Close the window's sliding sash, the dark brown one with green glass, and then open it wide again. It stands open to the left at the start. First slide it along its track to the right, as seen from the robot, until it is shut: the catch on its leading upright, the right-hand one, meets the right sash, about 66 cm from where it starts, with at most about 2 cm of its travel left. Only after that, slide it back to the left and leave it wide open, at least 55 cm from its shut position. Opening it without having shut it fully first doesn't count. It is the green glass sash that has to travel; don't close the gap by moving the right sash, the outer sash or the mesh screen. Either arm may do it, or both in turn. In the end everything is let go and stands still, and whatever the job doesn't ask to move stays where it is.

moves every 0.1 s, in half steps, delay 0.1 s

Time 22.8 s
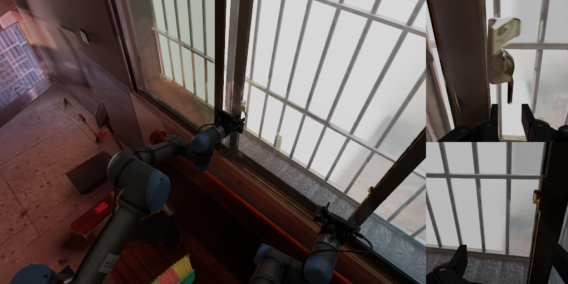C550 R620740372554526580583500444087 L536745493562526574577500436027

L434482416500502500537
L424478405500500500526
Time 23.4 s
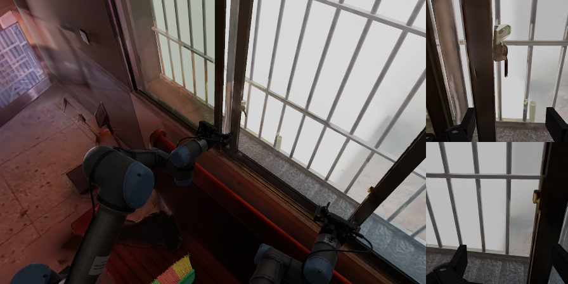C550 R620740372554526580583500444087 L517739471562526574577500436078

L491498482500502500506
L498502490
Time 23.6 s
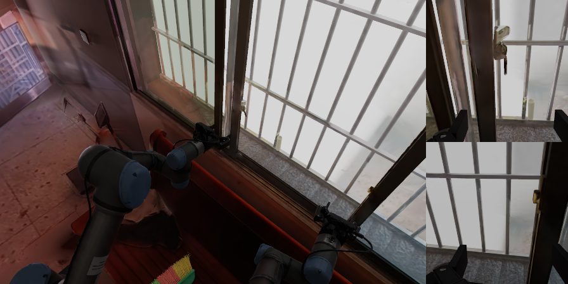C550 R620740372554526580583500444087 L514738468562526574577500436088

L503502497
L503504497
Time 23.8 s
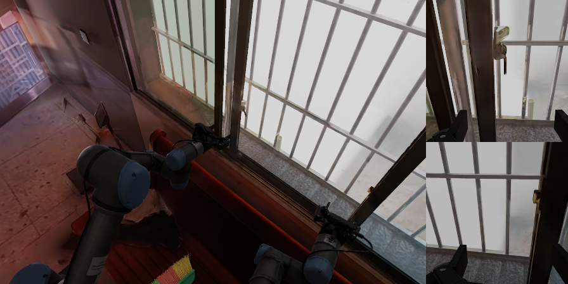C550 R620740372554526580583500444087 L514738468562526574577500436088

L503504497
L503504497
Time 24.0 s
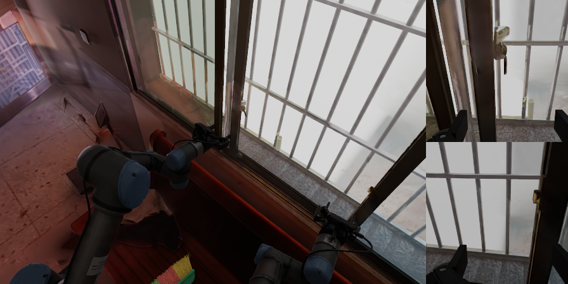C550 R620740372554526580583500444087 L514738468562526574577500436088

L503504497
L501504497
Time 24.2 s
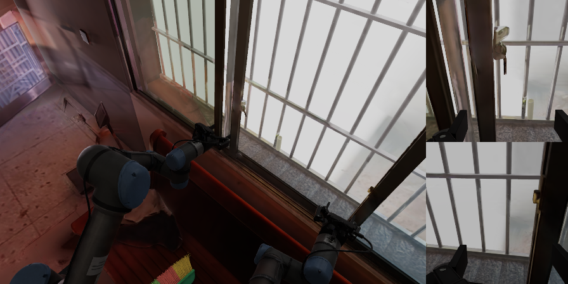C550 R620740372554526580583500444087 L514738468562526574576500435088

L501504497
L501504497
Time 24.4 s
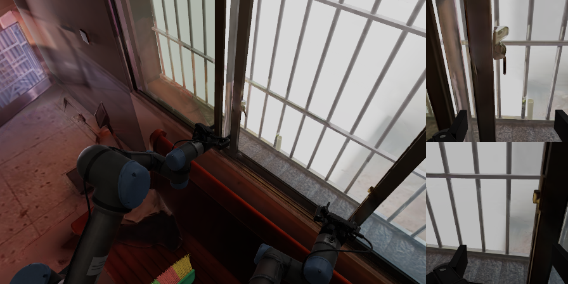C550 R620740372554526580583500444087 L514738468562526574576500435088

hold
hold
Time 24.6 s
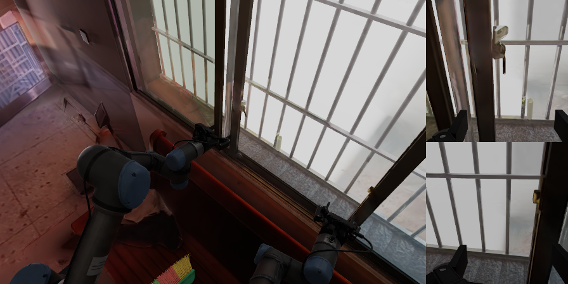C550 R620740372554526580583500444087 L514738467563526574576500435088

hold
hold
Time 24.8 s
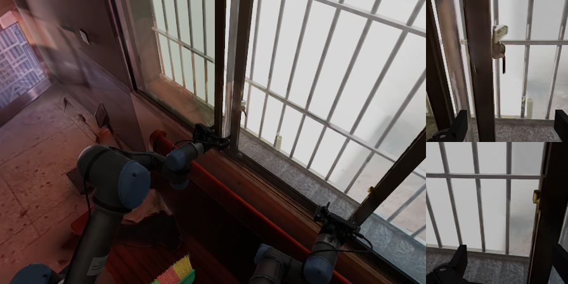C550 R620740372554526580583500444087 L514739467563526574576500435088

done
